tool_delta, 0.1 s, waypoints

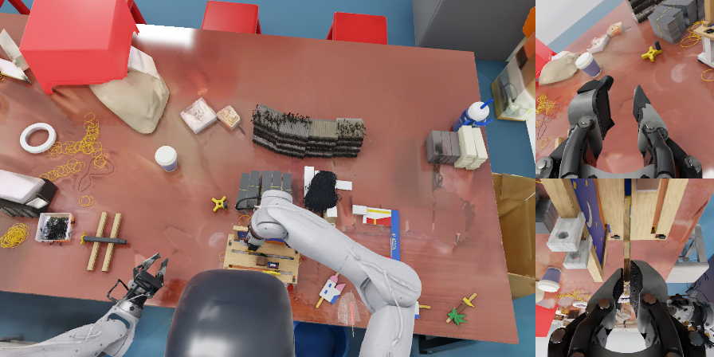R -38 1180 374, -27 96 4, -12 0 -99, 6. L -302 1225 330, 42 10 90, 77 48 -41, 19. Camera 1396, 1 90 44, 100 -1 0

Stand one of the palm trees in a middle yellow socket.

R502502510501500499494 L500500500500500500501
